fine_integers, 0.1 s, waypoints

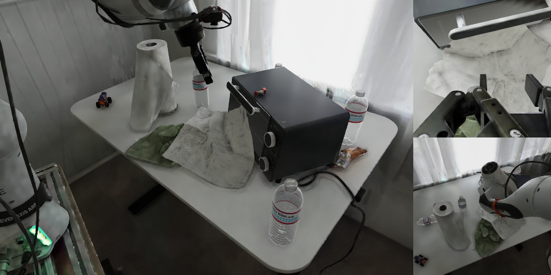R 570 55 261, 21 -26 -94, -52 -85 11, 50. Camera 144 -592 626, 42 67 -61, 82 -57 -6
57024,5533,26141,28161,-7683,4016,5014

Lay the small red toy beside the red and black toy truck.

64521,-940,28312,29034,-8828,1661,5018
